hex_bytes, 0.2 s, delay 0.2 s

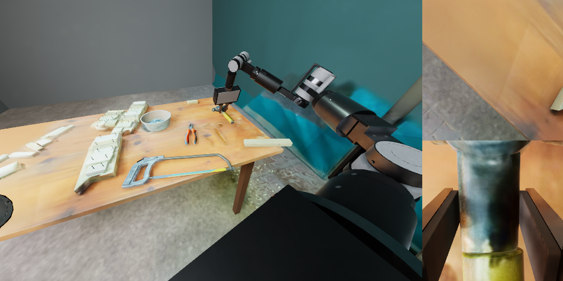R 72 392 802, -11 94 32, 94 -1 35, 28. L -620 207 94, -33 82 48, 44 -32 84, 74. Base. Head -34 38. Camera 458, 0 62 78, 100 0 0

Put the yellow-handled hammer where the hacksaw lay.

99A9ED8BC80D8017C6FFF800800800800800800000800800800800800
